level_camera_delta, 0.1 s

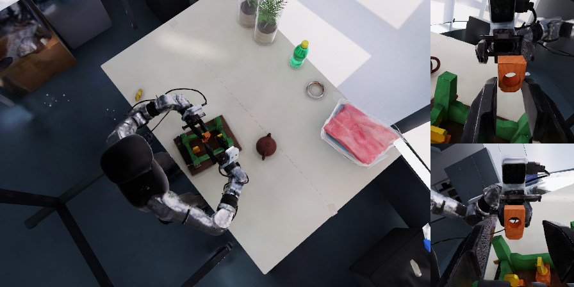R -21 1075 294, -57 -13 81, 73 36 58, 52. L -49 1083 324, 61 -1 -80, -75 -35 -57, 24. Camera 1257, -1 97 26, 100 1 0

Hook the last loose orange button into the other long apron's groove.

R494500506501500501501 L500500500500500500476
